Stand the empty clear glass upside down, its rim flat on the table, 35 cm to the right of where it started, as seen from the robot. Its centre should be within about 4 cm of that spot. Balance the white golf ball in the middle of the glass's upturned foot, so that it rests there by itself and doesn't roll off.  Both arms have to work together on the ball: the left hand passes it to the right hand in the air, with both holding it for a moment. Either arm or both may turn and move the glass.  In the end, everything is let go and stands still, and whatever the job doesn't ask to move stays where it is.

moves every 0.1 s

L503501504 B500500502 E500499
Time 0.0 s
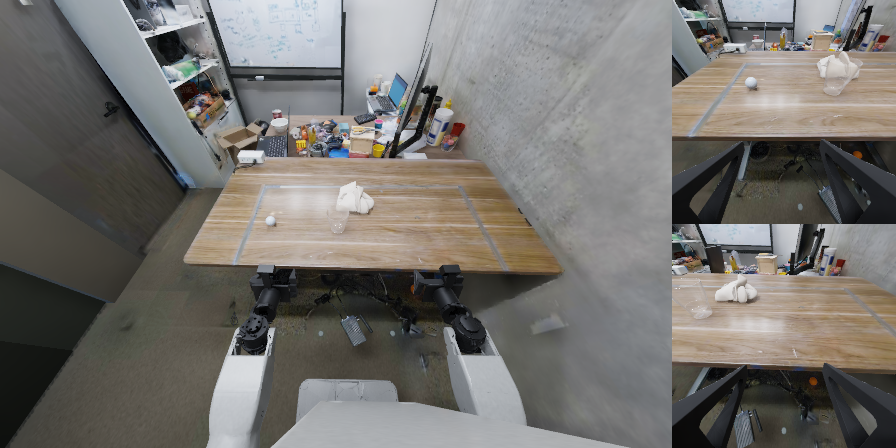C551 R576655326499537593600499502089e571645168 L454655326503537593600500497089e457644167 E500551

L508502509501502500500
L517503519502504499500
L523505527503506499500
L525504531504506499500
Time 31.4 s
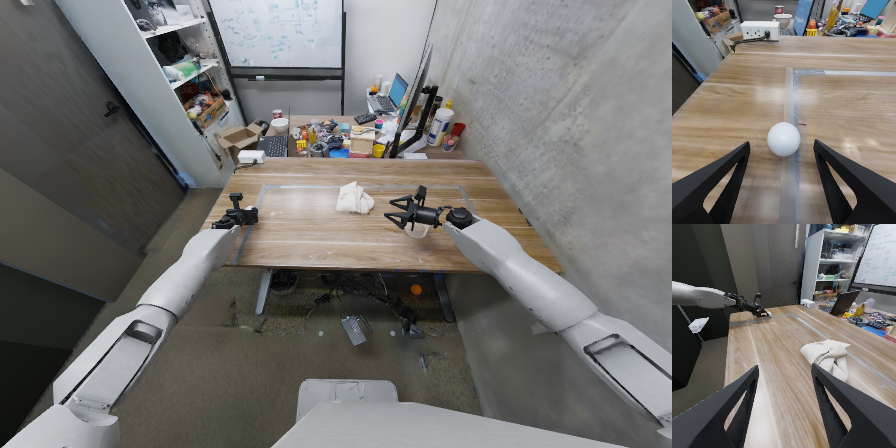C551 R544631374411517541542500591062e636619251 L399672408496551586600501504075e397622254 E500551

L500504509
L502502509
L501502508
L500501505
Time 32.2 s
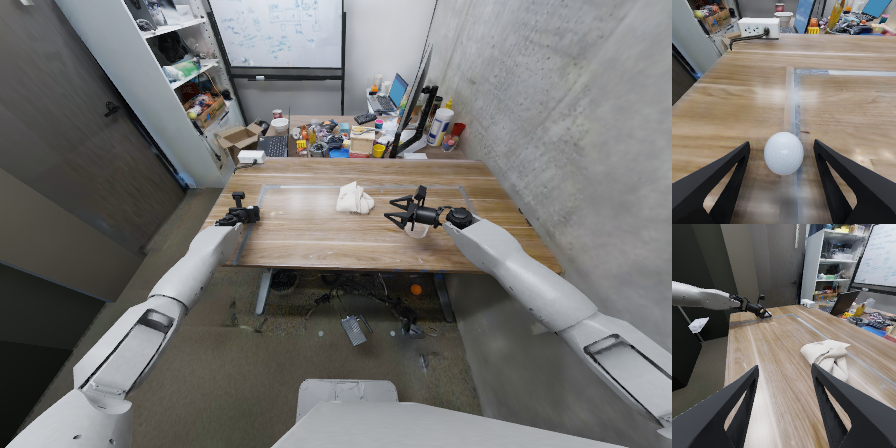C551 R544631374411517541542500591062e636619251 L399674412496551586600500504075e401622259 E500551

hold
hold
hold
hold
L500499500500500500460
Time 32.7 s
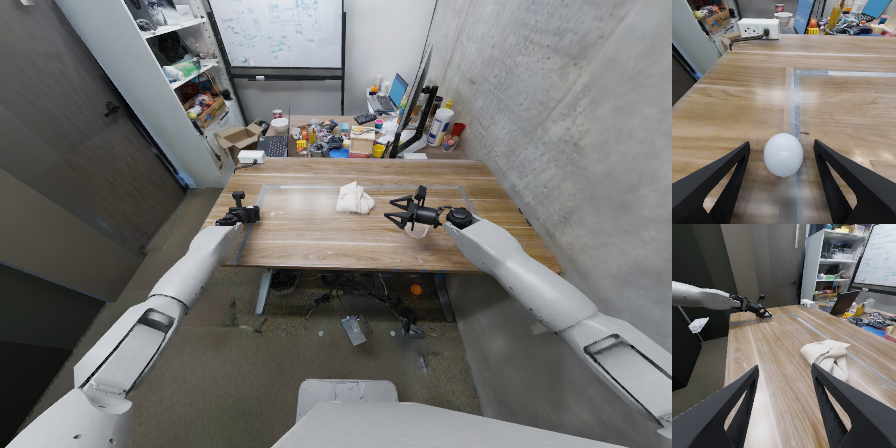C551 R544631374411517541542500591062e636619251 L399674412496550586600500504068e401622259 E500551

L500499500500500500460
L500500500500500500460
L500500499500500500460
L500499500500500500460
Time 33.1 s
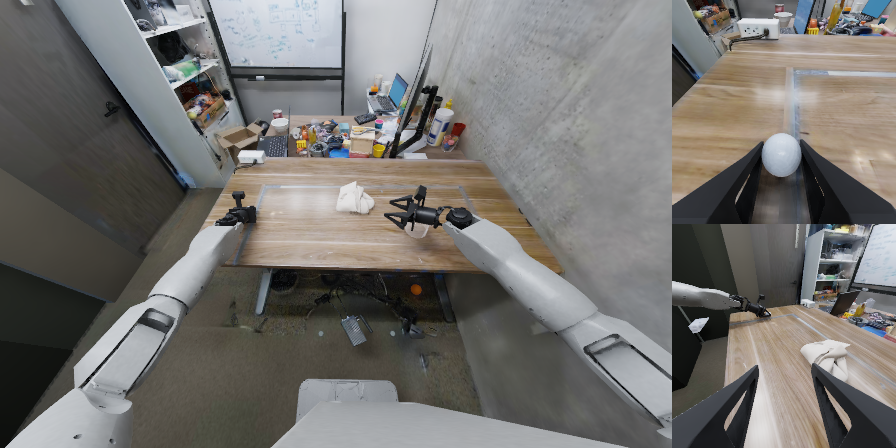C551 R544631374411517541542500591062e636619251 L399674412496550586600500504042e401622259 E500551

L499500499500500500460
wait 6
L501496501
L501492500
L508486498499501498490
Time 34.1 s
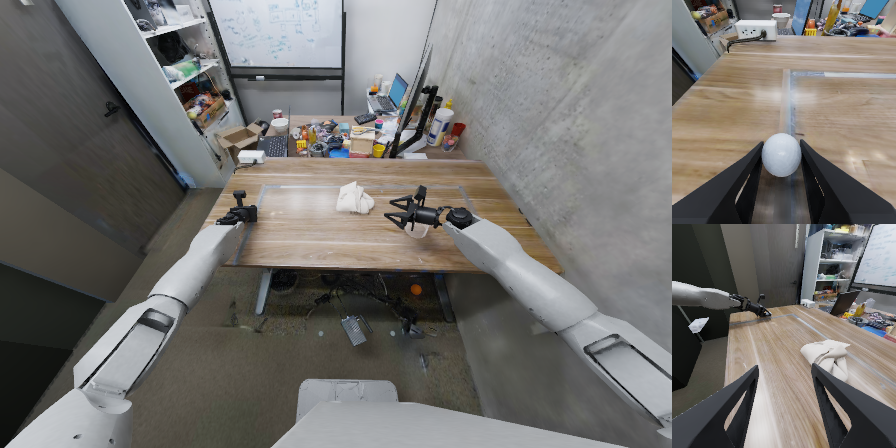C551 R544631374411517541542500591062e636619251 L401673412497551586600500503042e401622259 E500551

L512481497499501496490
L521482495499501492490
L528485493498501490490
L528491492498502492490
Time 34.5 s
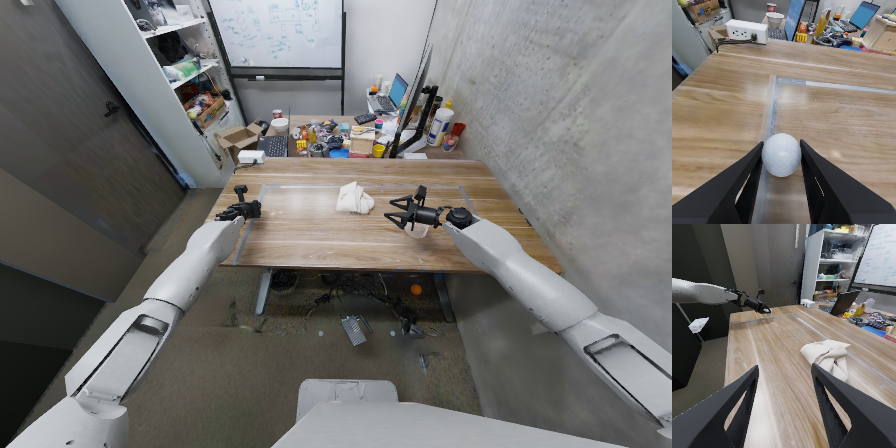C551 R544631374411517541542500591062e636619251 L410665410504552585599489502042e400623256 E500551

L529493492498502492490
L532494491497502490490
L538493491497503488490
L525496495499502493490e510510496
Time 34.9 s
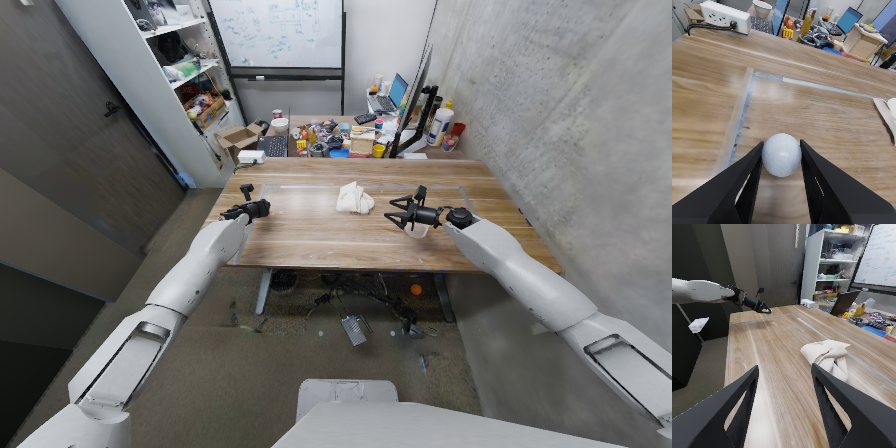C551 R544631374411517541542500591062e636619251 L422662407514554583597476499042e401625254 E500551

L523497495499501493490e512510496
L530496493497502490490
L539494490497503488490
L525495495499502493490
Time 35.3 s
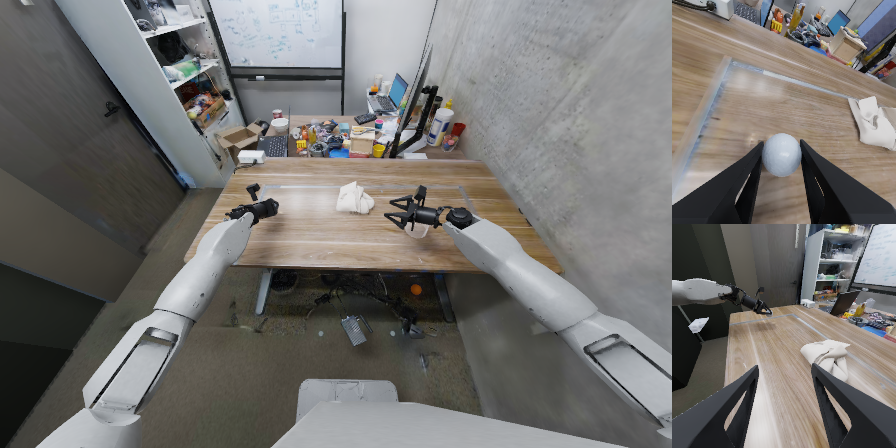C551 R544631374411517541542500591062e636619251 L431660405522554581594465498042e404628253 E500551

L523495495499501493490
L528495493497502491490
L536492492497503489490
L526495495498502493490
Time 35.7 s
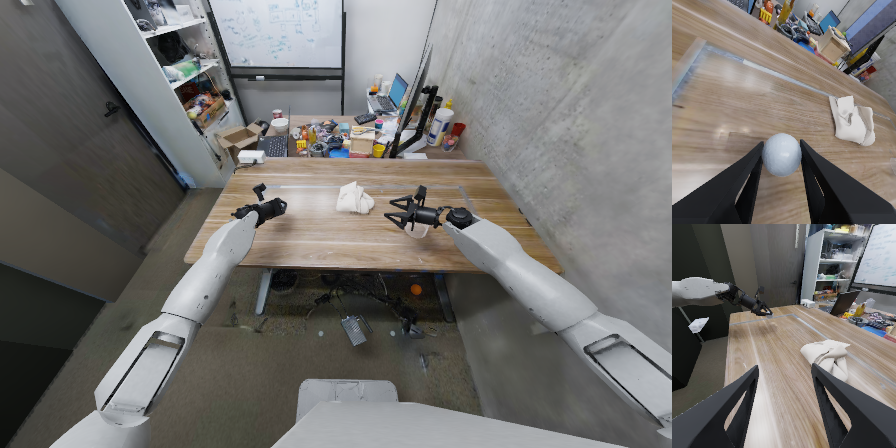C551 R544631374411517541542500591062e636619251 L443657402532553578588453496042e408631252 E500551

L526495495499501493490e514509498
L529494493498501490490
L536493491497502488490
L527496494498503493490
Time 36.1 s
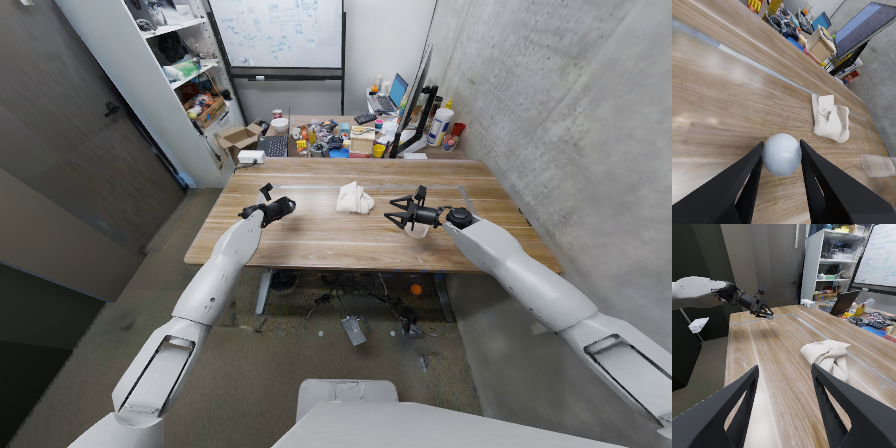C551 R544631374411517541542500591062e636619251 L454654400539551576582442497042e414635251 E500551

L526496494498502493490
L529494493498502490490
L535491492498502488490
L527495494499502493490e505502500
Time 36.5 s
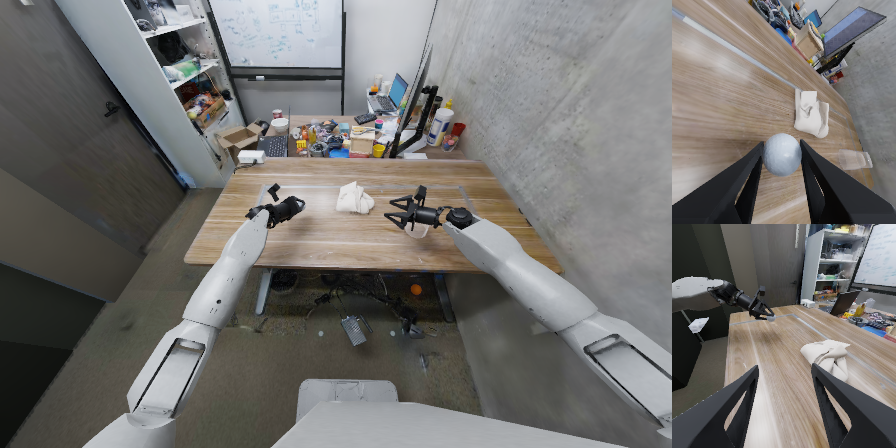C551 R544631374411517541542500591062e636619251 L465652397548547574574432496042e419637251 E500551

L527496494498502493490e504502500
L526494494497502491490
L529488495498502489490
L525493495499502493490
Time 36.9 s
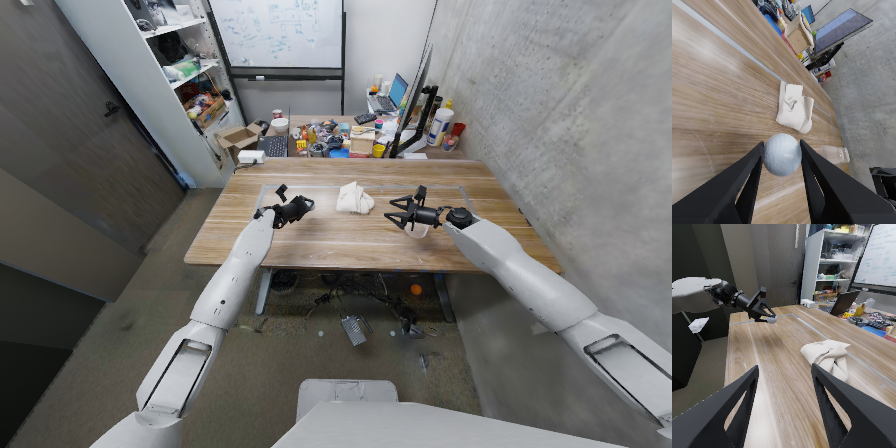C551 R544631374411517541542500591062e636619251 L475649395555544572565424496042e422639251 E500551

L529496493498502493490
L531495492497502490490e509504499
L537491491498503488490e511504499
L523495494499502493490
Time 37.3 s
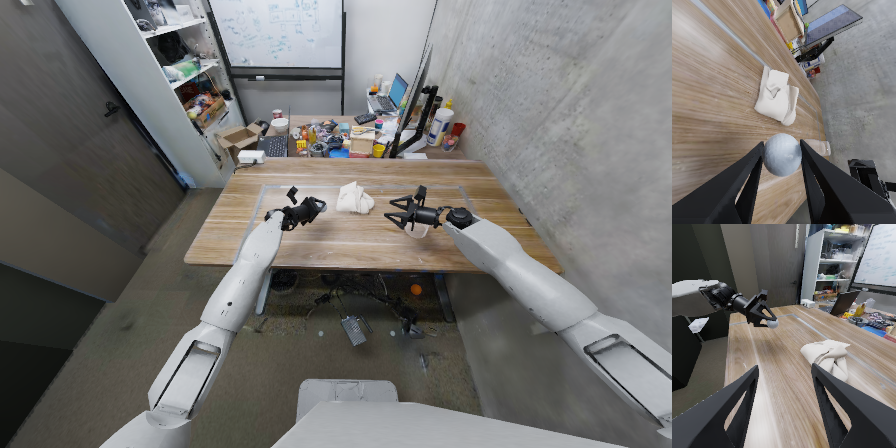C551 R544631374411517541542500591062e636619251 L486648392561540568556417498042e425640250 E500551

L524493495499502493490
L530492494498502490490
L535491492497502489490
L526494494498502492490e509502500
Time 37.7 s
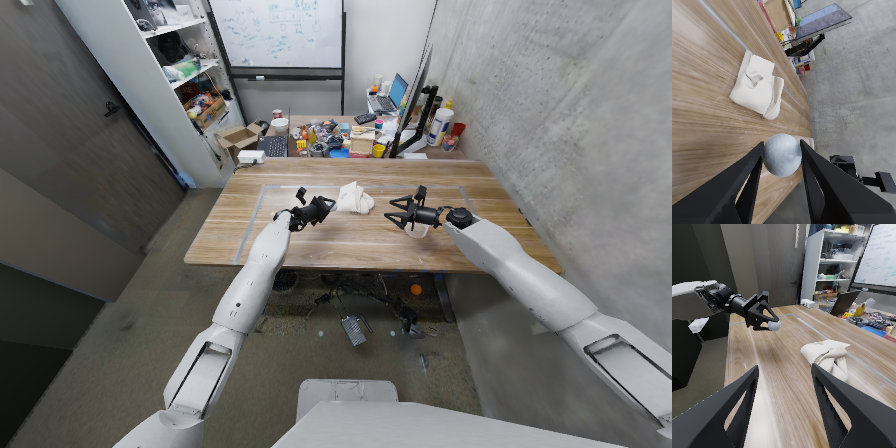C551 R544631374411517541542500591062e636619251 L496644390567533566546411498042e432643250 E500551

L525494494499502492490e507502500
L526493494498502491490
L531489495498501489490
L526493495498501493490
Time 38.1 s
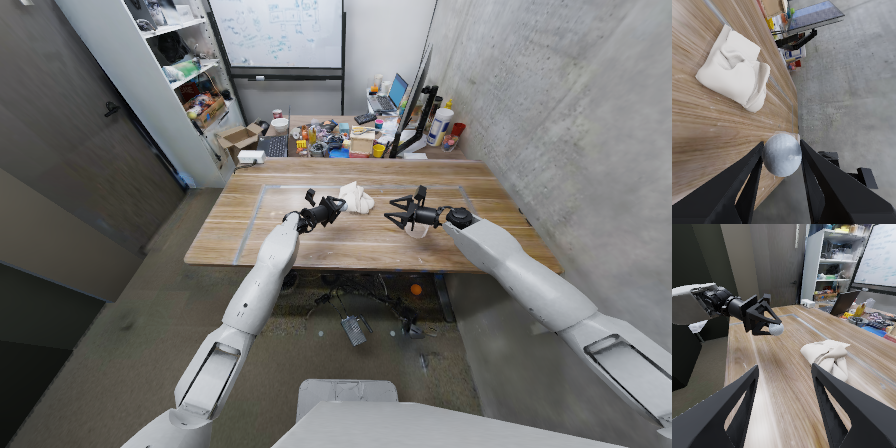C551 R544631374411517541542500591062e636619251 L508641387573526563533406500042e437644250 E500551

L528494493498502492490
L530493493498502490490
L532493493498502489490
L525494495498502492490
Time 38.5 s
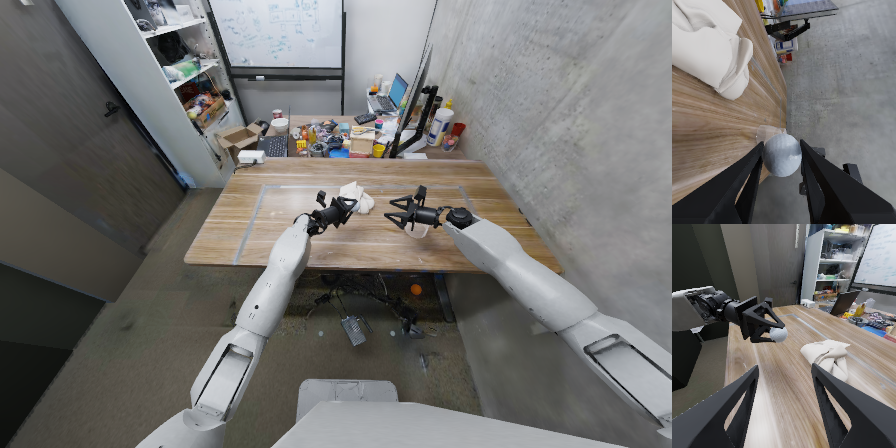C551 R544631374411517541542500591062e636619251 L519638385577518561522402502042e444646249 E500551

L521496495498502494490
L518496496499501494490e507501500
L516497496499501495490
L514498496499501496490
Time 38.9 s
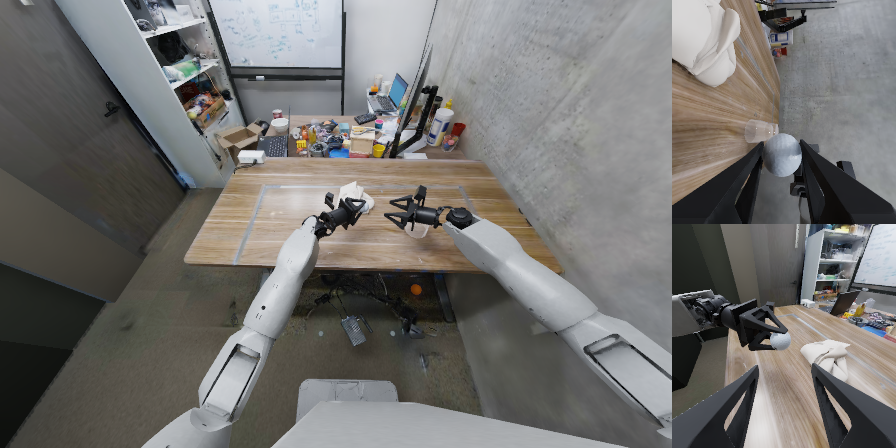C551 R544631374411517541542500591062e636619251 L525637383579514559515401503042e447646249 E500551

L510498498499501496490
L510497498499501496490
L509498498499501497490
L509498498
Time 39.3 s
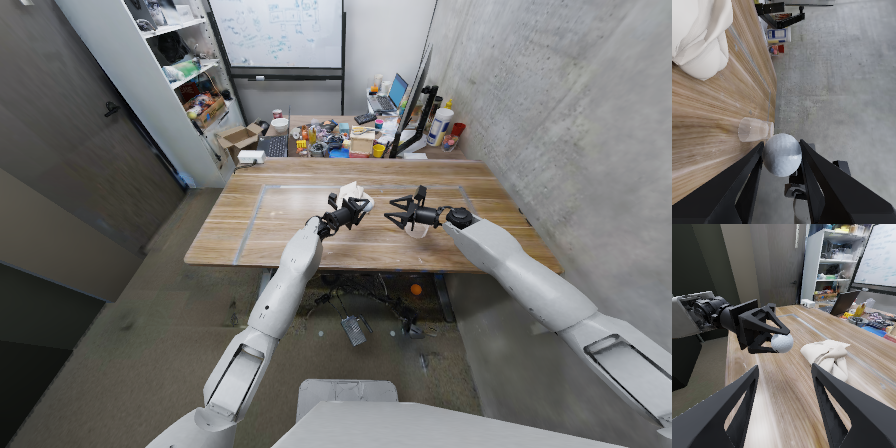C551 R544631374411517541542500591062e636619251 L529636382581511558511401504042e449647249 E500551

L508498498499500497490
L509499498499501497490
L506500498
L503500499
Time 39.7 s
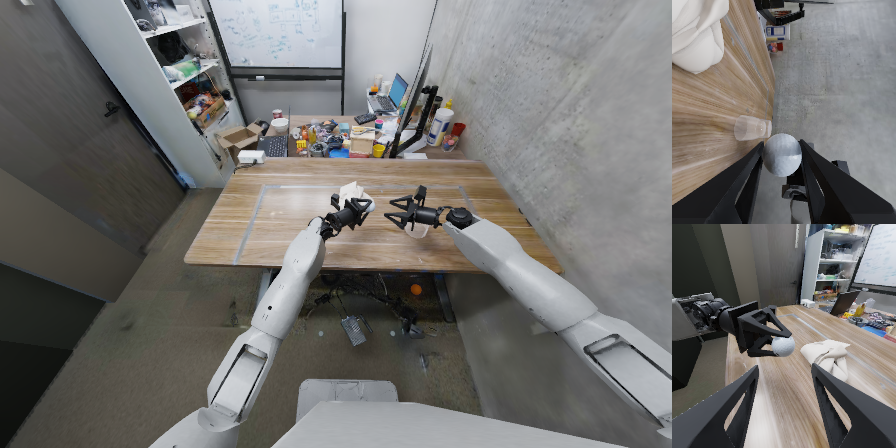C551 R544631374411517541542500591062e635619251 L531636382581510558509400505042e451647249 E500551

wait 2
R496500502
R493502503
R485503505
R479504507
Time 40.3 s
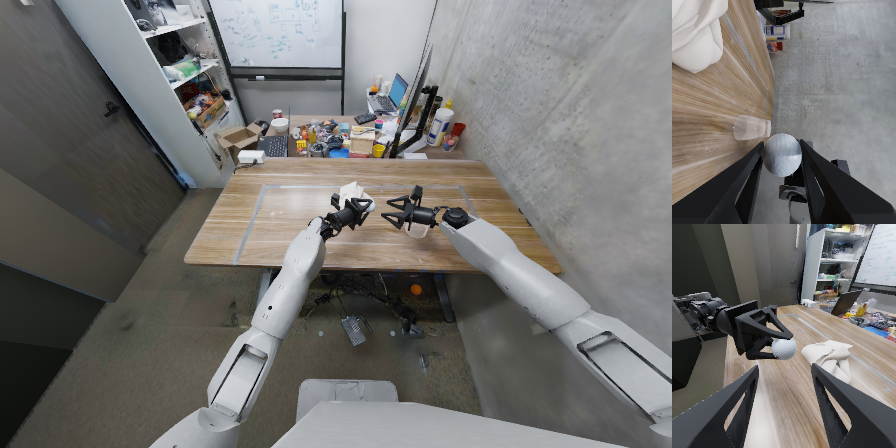C551 R541632375410517541541500591062e633620253 L531635382581509558508400505042e451647249 E500551

R474505510
R471505511
R474503511
R477502510
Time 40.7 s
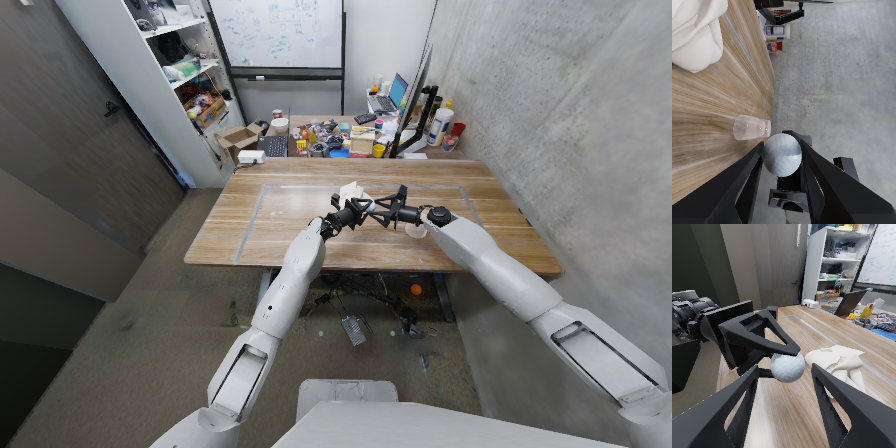C551 R532634378410517541541500591062e627623257 L531635382581509558508400505042e451647249 E500551

R485500508
R491500506
R496500503500500500460
R500500502500501500460
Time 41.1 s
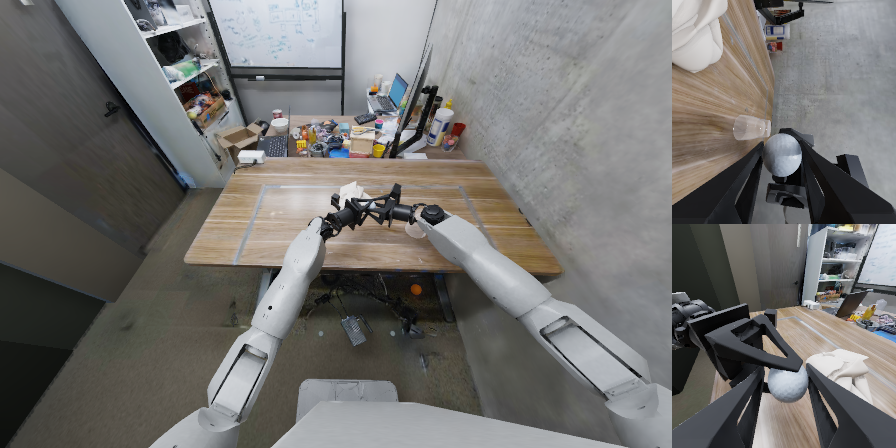C551 R528635380410516541542500591045e623624260 L531635382581509557508400505042e451647249 E500551

R501500501500501500460
R500500500500500500460
R500501500500500499460
R500500500500500500460
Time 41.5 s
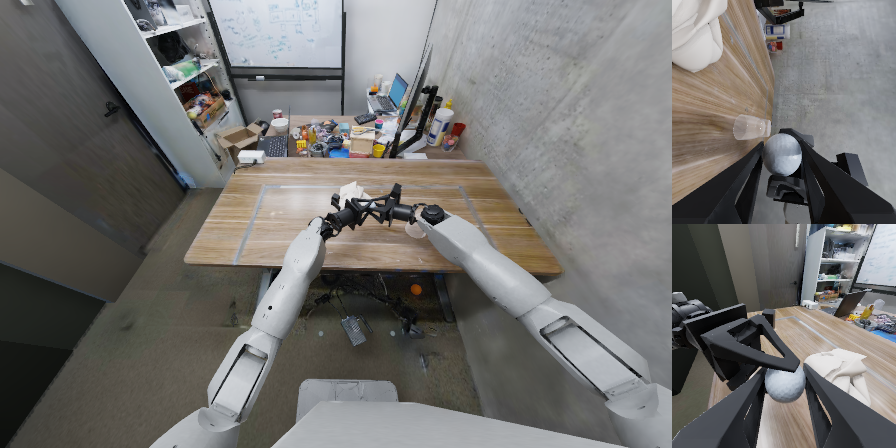C551 R528635381410517541542500591042e623624260 L531635381581509557508400505042e451647249 E500551

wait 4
L500500500500499500524
L500500500500499500524
L499500500500500500521e496499501
L500501500500500500505
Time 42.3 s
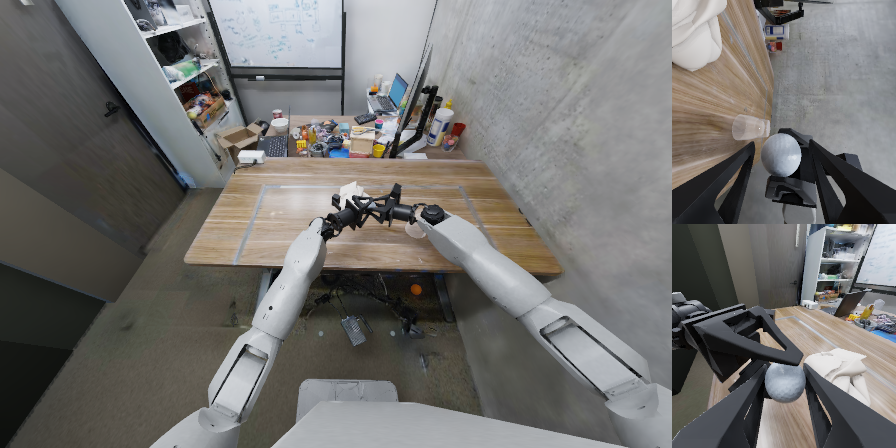C551 R528635381411517541542500591042e623624260 L532635381581509557507400505063e451647249 E500551

hold
L497500501
L498500500
L495500499
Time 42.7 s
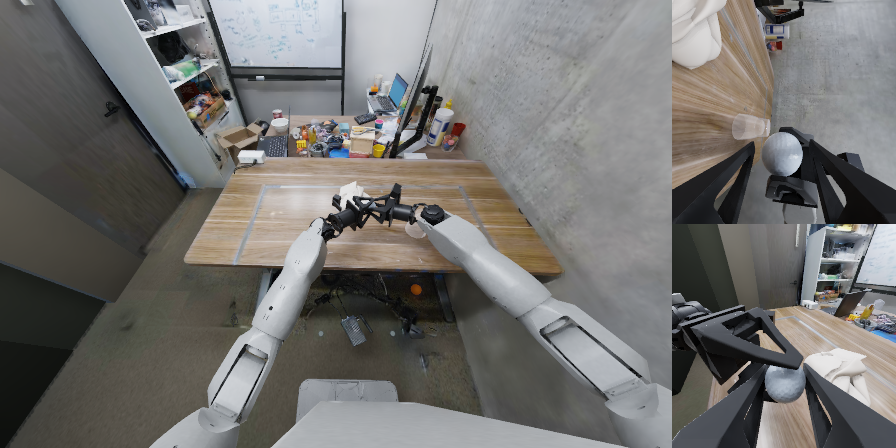C551 R528635381411517541542500591042e623624260 L532636381581509558507400505064e451647248 E500551

L493499497
R504499498 L487498492
R508498496 L482500486
R519499495500501499490 L476501482
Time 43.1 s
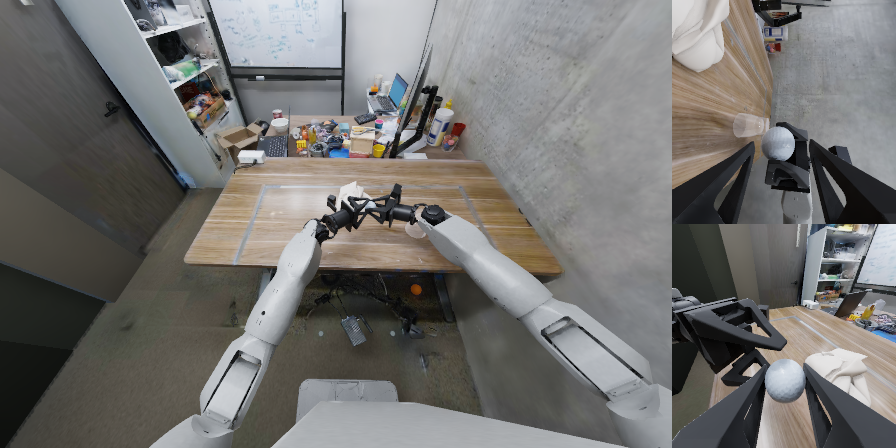C551 R528635380410517541542500591042e624624260 L528634379581508558507400504064e448647246 E500551

R529499494499503498490 L474502479
R539500498498506498490e518497481 L478502482
R542501502498508498490e517498481 L483502485
R533504501498507498490 L488501489
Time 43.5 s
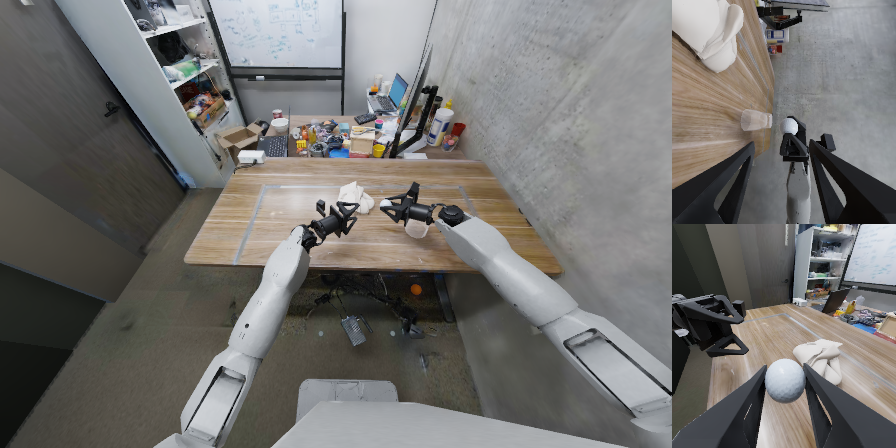C551 R542632380414518547548500588042e630623254 L518634373581509558507400505064e441648239 E500551

R531505502498508497490 L493499492
R534504506498510497490 L495501494
R536504507497510497490 L496501495e489498498
R539502508497510497490 L498501496e489497500
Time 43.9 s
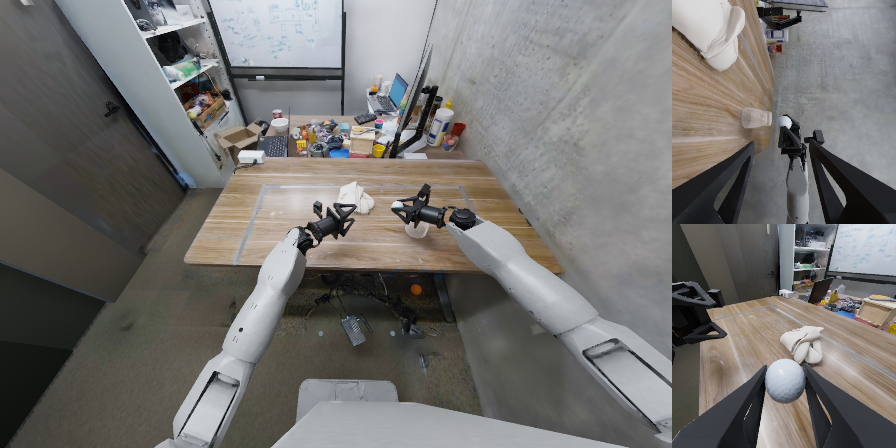C551 R555635382422525558560501580042e635621249 L516634370581509558507400505064e438648237 E500551

R539501508498510497490 L498501498
R537502507498510497490
R536504506498510497490e507499489 L502499499
R537504507498510497490e505500489 L502499499
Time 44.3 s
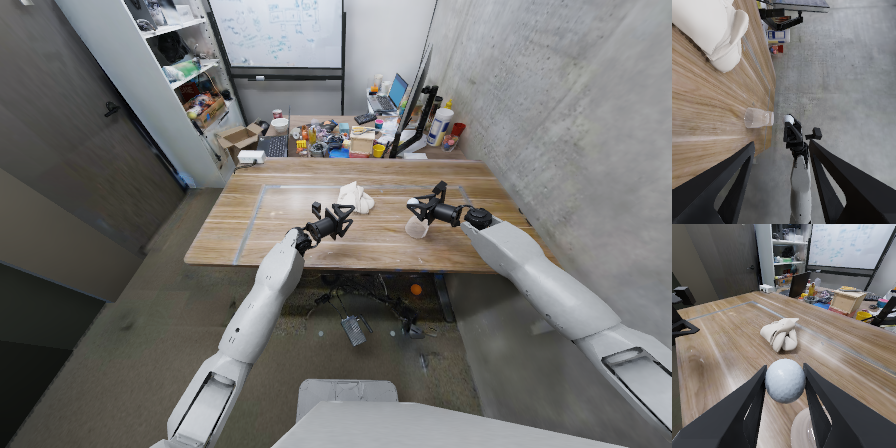C551 R569635385431528567570501572042e639619245 L515634370581510558508400505064e436648237 E500551

R534505506498510497490 L502499499
R520504503498506498490 L502500499
R517506502498504499490
R518505503499505499490
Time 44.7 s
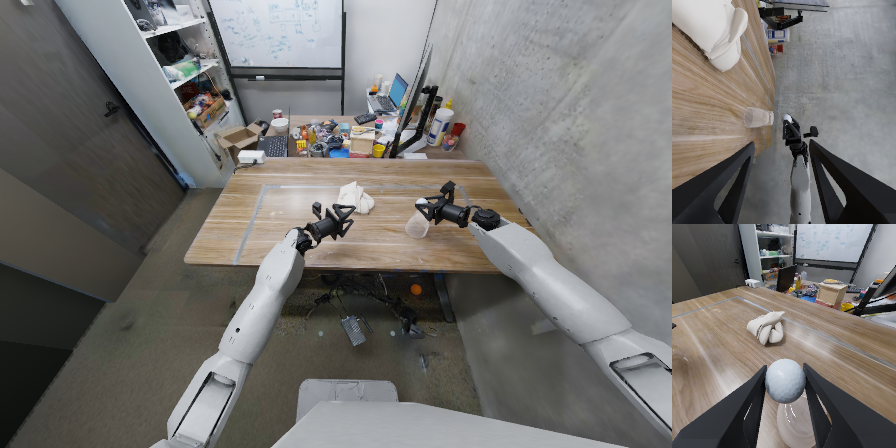C551 R579637387439532573577501564042e640619243 L515634370581509558508400505064e436648237 E500551

R520505504499505499490
R518507503499505499490 Le495498502
R511504502499503499490 Le495498502
R507505501
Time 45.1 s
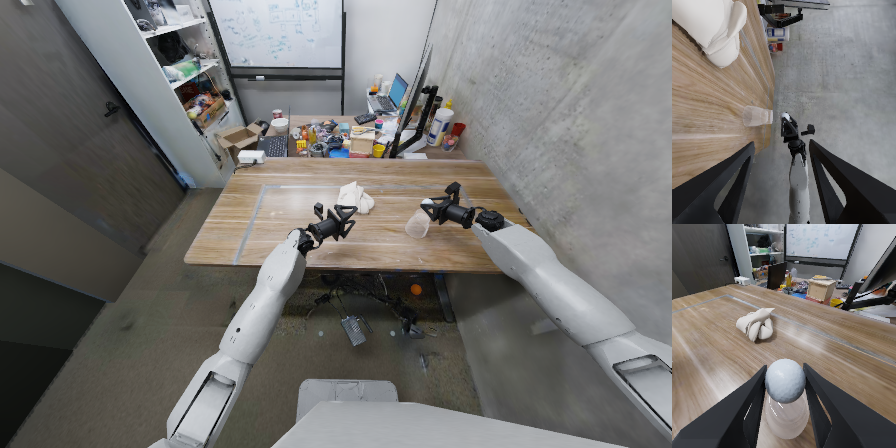C551 R584639389444534576580500560042e641619242 L516634369581509558507400505064e436648237 E500551

R505506501500501500490 L497499502
R506506501
R506507501500502499490
R504506500
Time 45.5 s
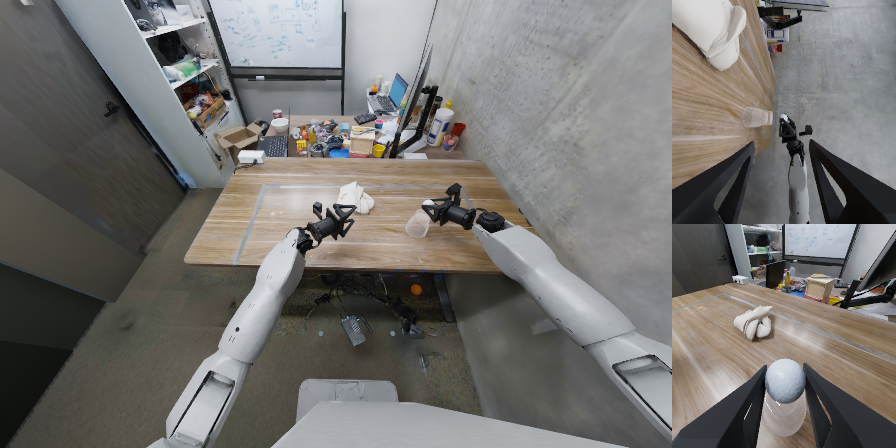C551 R586641389445534576581500559042e641619242 L516634370581509558507400505064e435648238 E500551

R502506500
R501507500
R501505500
R500502500
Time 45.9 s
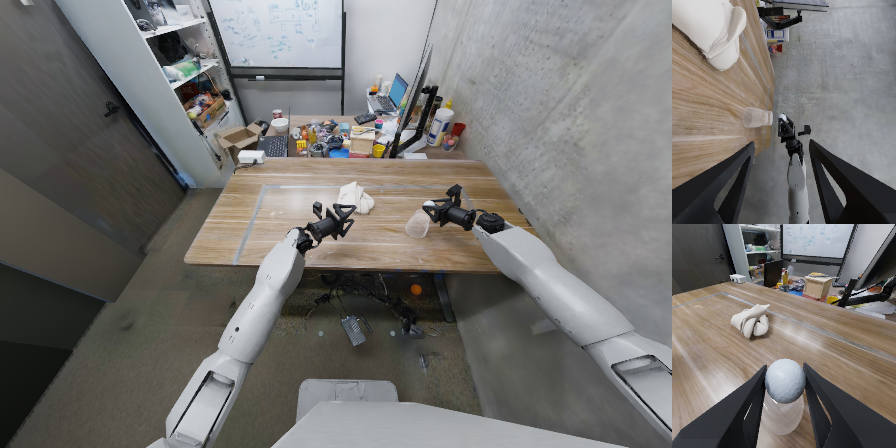C551 R587642389446534577582500558042e641619241 L516634370581509558507400505064e435648238 E500551

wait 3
R500501500
R500503500
R500506499
R501508499
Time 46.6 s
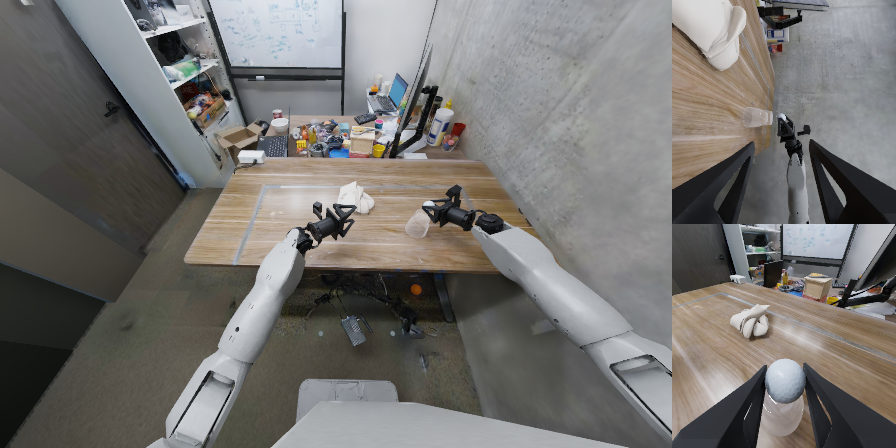C551 R587643389446533577582499558042e640619241 L516634370581509558507400505064e435648238 E500551

R501510499
R500510499
R500508500
R500507500
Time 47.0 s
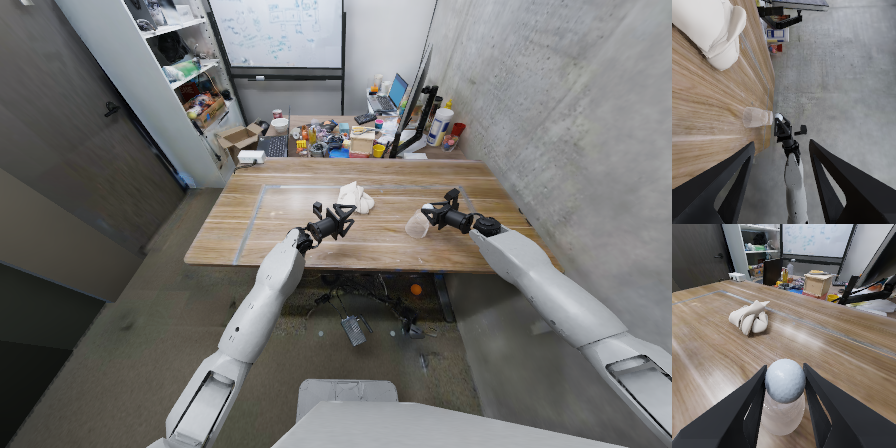C551 R587646389446533577582499558042e640620241 L516634370581509558507400505064e435648238 E500551

R500507500
R500505500
R500504499
R500504499
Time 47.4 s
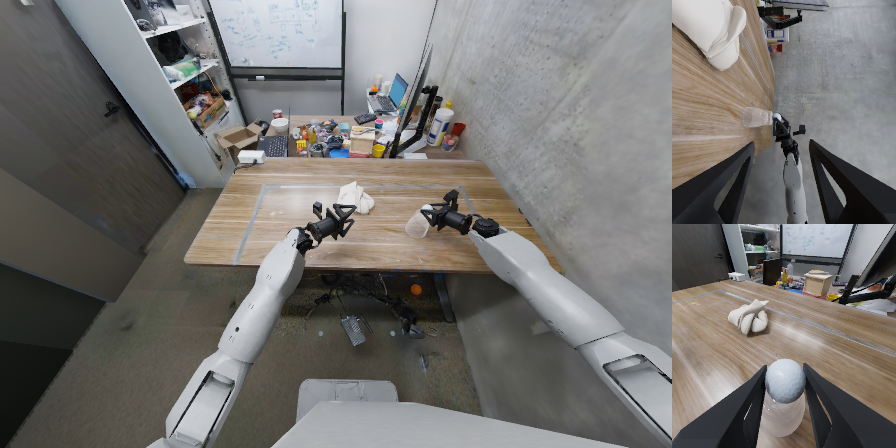C551 R587648390446533577582499558042e639621241 L516634370581509558507400505064e435648238 E500551

R500504499
R500503499
R500503499
R500503499
R500503499
R500503499
R500502499
R500502499
R500502499
R500502499
R500502499
R500502499
R500502499
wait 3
R500502499
R500504499
R500503499
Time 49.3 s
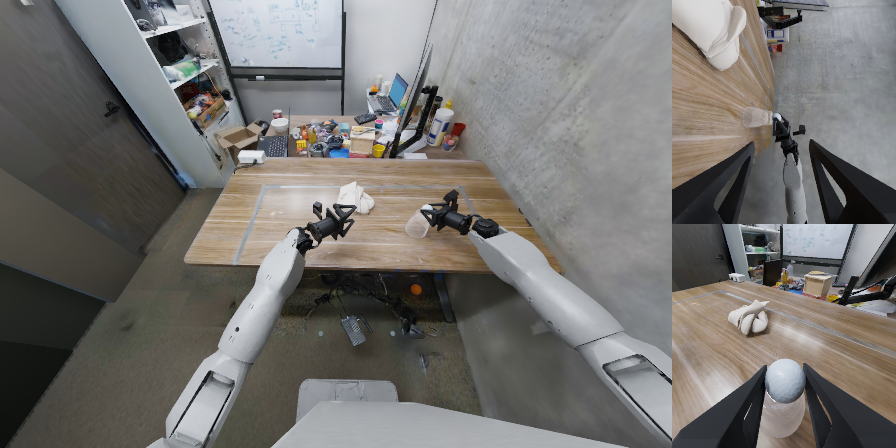C551 R587648390446532578582499558042e639621241 L516634370581509558507400505064e435648238 E500551

R500503499
R500503499499500500520
R501503499499500500520
R500503499499500500519
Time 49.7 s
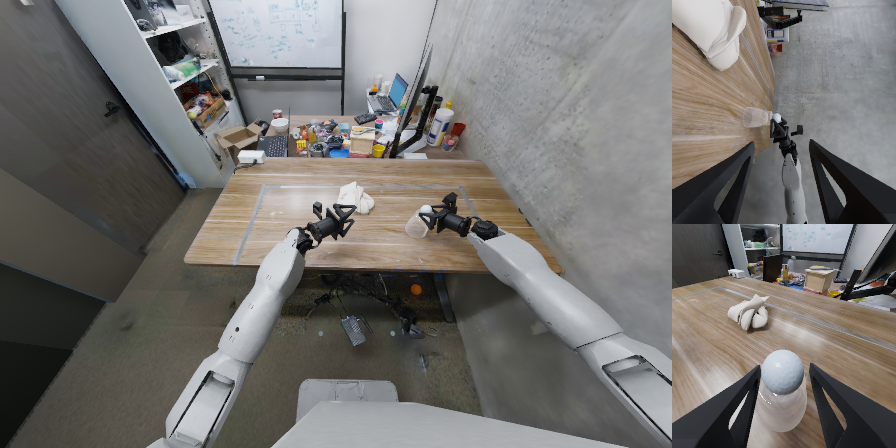C551 R588650389446534577582500558057e639621241 L516634370581509558507400505064e435648238 E500551

R500493503
R499494503
R499494502
R499494502
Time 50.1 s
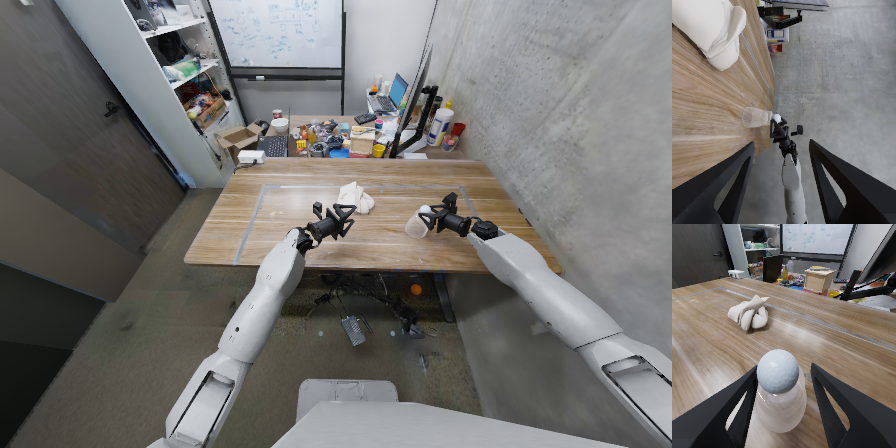C551 R588650389446534577582500558060e639621240 L516634370581509558507400505064e435648238 E500551

R502494499501500500514
R505493496501500500514
R509491489500500500508
R514489483
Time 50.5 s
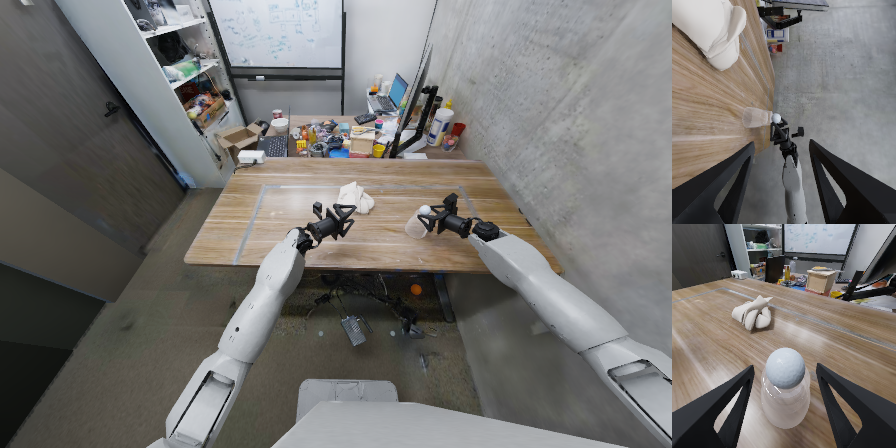C551 R587649386445534576581501558073e641620238 L516634370581509558507400505064e435648238 E500551

R520487480
R519488481
R515490483
R509495490
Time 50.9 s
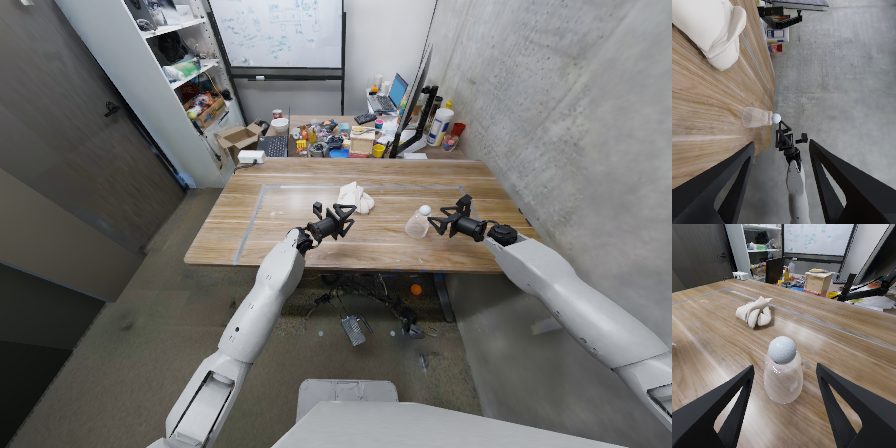C551 R593644379445535576581500558073e647616232 L516634370581509558507400505064e435648238 E500551

R506496492
R507493493
R506493492
R508494493
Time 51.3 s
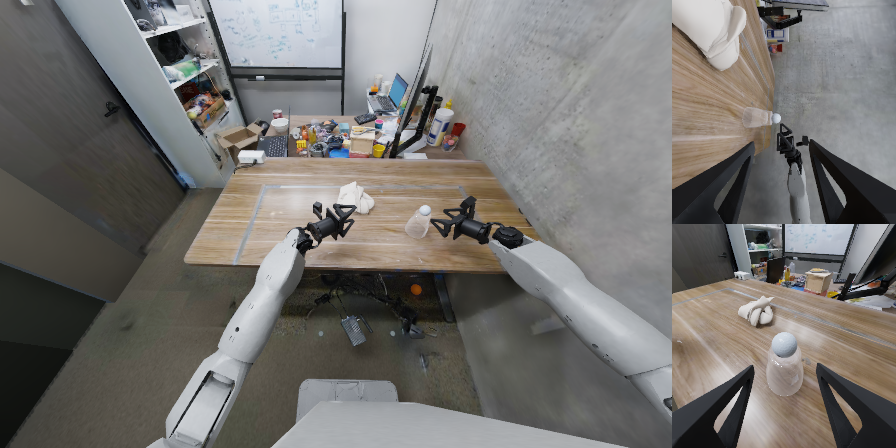C551 R595643376445535576581501559073e649614229 L516634370581509558507400505064e435648238 E500551

R508494494
R505496496
R505496496
R505494496
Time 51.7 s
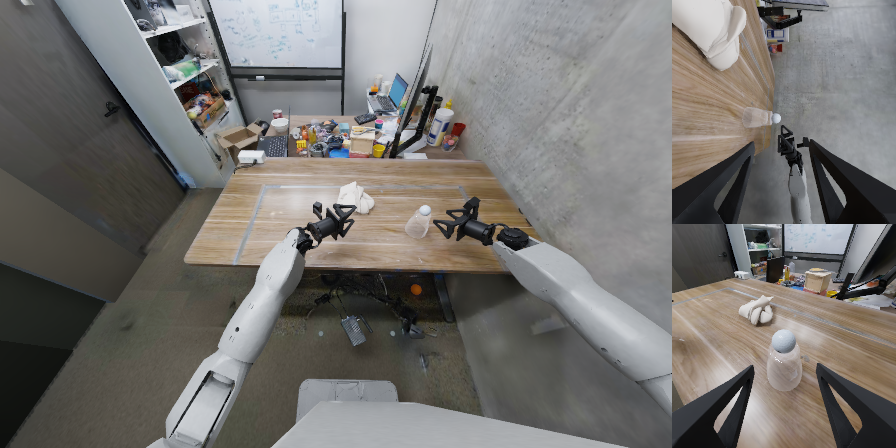C551 R596642374445535576581501559073e651612227 L516634370581509558507400505064e435648238 E500551

R506494496
R505496498
R503497500
R501497500
